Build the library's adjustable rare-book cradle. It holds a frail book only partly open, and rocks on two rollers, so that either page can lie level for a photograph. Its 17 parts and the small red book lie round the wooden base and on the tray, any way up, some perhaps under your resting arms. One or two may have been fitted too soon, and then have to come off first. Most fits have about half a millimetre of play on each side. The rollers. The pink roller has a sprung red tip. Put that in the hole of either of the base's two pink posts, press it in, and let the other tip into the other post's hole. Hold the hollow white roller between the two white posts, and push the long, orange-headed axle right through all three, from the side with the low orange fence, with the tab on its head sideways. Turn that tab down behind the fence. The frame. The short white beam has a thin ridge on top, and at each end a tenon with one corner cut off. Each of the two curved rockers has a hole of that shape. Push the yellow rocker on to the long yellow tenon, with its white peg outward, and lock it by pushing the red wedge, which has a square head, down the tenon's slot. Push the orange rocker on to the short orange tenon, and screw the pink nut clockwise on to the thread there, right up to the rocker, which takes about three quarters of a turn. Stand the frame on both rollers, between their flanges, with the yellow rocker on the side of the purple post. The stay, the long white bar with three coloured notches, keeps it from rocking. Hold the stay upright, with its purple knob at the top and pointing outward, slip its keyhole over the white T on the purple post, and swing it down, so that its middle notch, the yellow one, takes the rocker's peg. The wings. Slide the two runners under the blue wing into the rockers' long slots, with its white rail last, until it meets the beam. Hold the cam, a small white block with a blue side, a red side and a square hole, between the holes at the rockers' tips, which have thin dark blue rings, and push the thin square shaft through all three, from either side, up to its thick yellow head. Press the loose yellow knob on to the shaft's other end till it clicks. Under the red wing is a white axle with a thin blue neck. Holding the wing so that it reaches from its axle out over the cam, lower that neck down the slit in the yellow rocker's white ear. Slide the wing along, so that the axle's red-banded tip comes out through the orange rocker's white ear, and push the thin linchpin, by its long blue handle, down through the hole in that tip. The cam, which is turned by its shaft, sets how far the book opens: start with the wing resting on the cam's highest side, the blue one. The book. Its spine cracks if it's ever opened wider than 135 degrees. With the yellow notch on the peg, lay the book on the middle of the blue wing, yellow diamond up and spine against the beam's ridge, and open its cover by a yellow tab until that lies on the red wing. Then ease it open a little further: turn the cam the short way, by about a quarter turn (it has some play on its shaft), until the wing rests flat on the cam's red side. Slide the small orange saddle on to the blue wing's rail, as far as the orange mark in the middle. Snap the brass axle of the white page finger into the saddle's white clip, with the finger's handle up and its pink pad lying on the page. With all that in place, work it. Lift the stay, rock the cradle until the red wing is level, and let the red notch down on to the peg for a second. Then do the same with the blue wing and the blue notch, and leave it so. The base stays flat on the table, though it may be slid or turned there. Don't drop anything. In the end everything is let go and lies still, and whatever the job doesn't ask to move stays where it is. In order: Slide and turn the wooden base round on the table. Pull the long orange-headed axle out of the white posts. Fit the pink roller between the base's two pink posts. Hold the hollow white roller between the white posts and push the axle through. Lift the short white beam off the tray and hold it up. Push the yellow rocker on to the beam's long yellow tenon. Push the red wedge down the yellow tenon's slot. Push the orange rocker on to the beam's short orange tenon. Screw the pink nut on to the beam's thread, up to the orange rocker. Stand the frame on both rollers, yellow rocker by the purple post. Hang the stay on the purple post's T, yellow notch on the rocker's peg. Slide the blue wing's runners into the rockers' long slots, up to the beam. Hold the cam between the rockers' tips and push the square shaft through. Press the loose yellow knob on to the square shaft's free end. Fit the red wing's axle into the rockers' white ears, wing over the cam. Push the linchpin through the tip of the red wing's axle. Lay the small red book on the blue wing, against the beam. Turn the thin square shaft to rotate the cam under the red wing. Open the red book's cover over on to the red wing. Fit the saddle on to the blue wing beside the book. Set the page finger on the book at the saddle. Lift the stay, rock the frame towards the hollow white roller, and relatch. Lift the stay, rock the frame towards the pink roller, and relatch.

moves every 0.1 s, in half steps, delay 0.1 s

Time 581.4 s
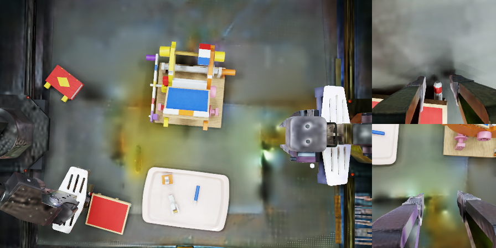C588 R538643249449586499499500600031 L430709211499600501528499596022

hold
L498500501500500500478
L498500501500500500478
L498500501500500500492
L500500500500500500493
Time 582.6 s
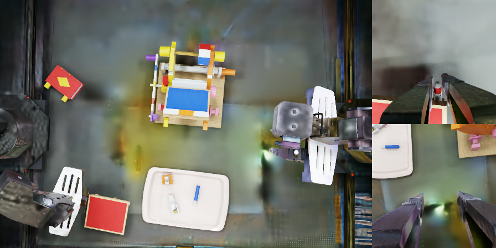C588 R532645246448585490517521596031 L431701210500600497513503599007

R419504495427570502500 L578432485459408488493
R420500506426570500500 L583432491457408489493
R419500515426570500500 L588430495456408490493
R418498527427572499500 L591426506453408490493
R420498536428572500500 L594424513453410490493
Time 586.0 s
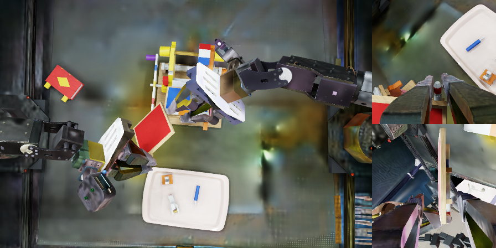C588 R486652258422559477563566459031 L480653234575559470441540430007

R467538492
R474530494
R482524499
R488522501
R494518502
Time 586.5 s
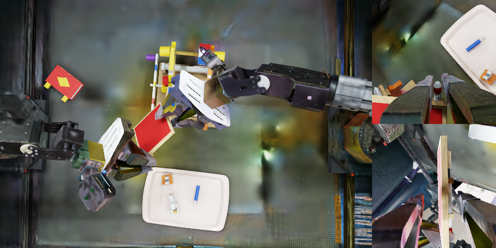C588 R480656256423559476563566459031 L480652234575559470441540430007

R497514502
R498514501
R498514501
R498514501
R500512500
R500508500
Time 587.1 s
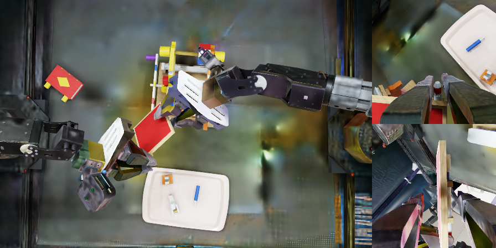C588 R480658257424560476564565459031 L480652234576559470441540430007

R500504500
hold
hold
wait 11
R500502500500500500468
R500502500500500500468
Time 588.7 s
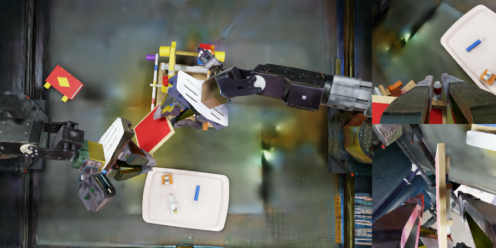C588 R479658257424560476564565459024 L480652234576559470441540430007

R500502500500500500483
R500500500500500500494
R500500500500500500494
R500500500500500500494
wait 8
L500502500501500502514
L500502500501500502512
L500500500500500500508
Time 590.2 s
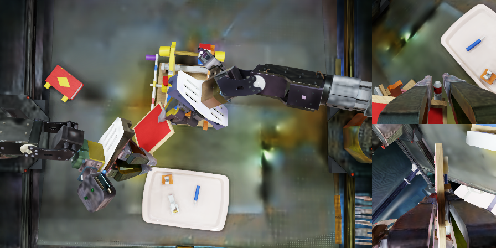C588 R479658257424560476564565459006 L480653234575559471441540430014

hold
hold
hold
hold
L480484507
L459468515
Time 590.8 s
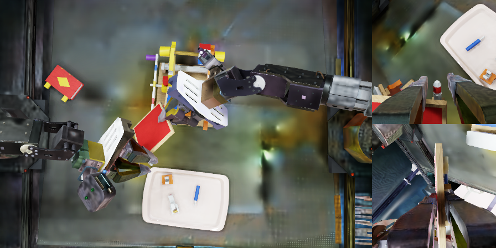C588 R479658257424560476564565459006 L480652234575559471441540430018

L444478566509486499500
L437504610517470500500
L456530643526458498500
L478546653529454496500
L498546657534456492500
